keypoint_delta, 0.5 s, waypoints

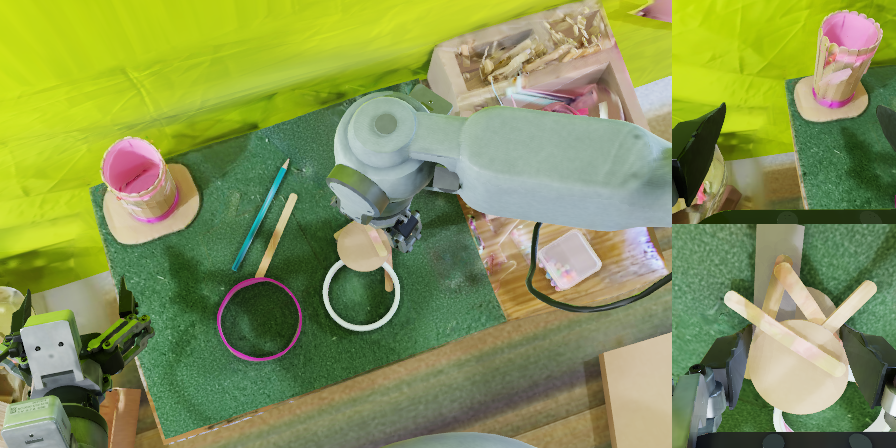R 46 1076 278, 0 100 0, 82 0 -57, 55. L -264 930 182, -16 55 82, 98 1 19, 92. Camera 1087, 0 97 26, 100 0 0

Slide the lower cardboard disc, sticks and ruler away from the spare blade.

R500500500505500496494500504
